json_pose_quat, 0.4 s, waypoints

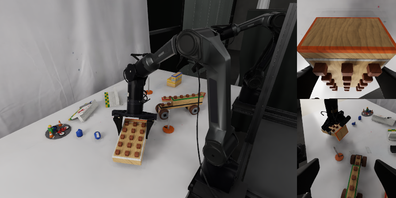R 255 -33 239, 26 81 -52, 89 -42 -21, 99. L 298 306 72, -12 28 -95, -90 -43 -2, 95. Camera -47 715 497, 50 -73 -47, -83 -56 0
{"right": {"position": [0.255, -0.033, 0.239], "rotation": [0.335, -0.762, -0.424, -0.358], "gripper": 0.099}, "left": {"position": [0.298, 0.306, 0.072], "rotation": [0.090, -0.837, 0.524, 0.127], "gripper": 0.095}}

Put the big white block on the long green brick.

{"right": {"position": [0.290, -0.036, 0.222], "rotation": [0.303, -0.859, -0.315, -0.268], "gripper": 0.100}, "left": {"position": [0.301, 0.306, 0.098], "rotation": [0.063, -0.914, 0.397, 0.047], "gripper": 0.055}}
